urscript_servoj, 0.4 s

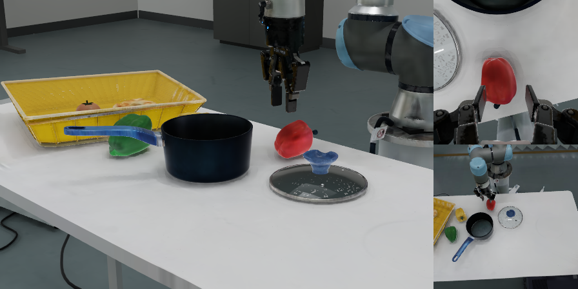R joints 129 -85 -128 -58 90 26, 387 138 105, 0 0 -100, 21 -98 -1, 50. Camera 835 1411 479, -23 -92 -32, -97 24 -1
servoj([2.2430, -1.4759, -2.2368, -1.0060, 1.5738, 0.4587])
rq_move(109)

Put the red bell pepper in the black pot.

servoj([2.2871, -1.4476, -2.2700, -1.0050, 1.5722, 0.4818])
rq_move(110)
